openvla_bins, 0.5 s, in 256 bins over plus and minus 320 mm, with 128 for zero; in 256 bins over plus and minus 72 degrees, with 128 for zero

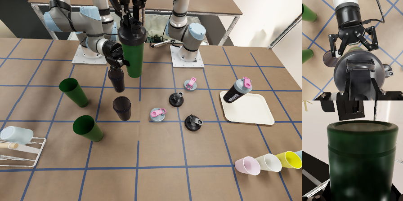R -61 -168 507, 77 42 -48, 62 -66 42, 75. L -59 -245 383, -6 49 87, 75 -55 36, 31. Camera 709, 6 -50 -86

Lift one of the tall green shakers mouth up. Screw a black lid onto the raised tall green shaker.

128 128 128 128 128 128 101 128 129 129 128 128 128 0
